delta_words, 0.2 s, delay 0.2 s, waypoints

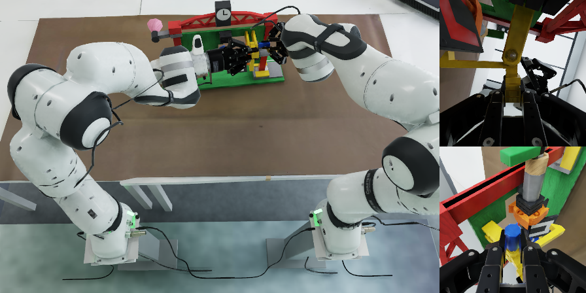R 154 837 775, -56 63 54, 9 69 -72, 18. L 111 828 728, 96 4 27, -3 -96 27, 21. Camera 1089, -1 91 42, 100 1 0

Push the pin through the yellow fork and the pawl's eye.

R left 11 up 2 near 1 tipleft 1 close 18 L right 6 up 2 near 2 cw 1 close 21
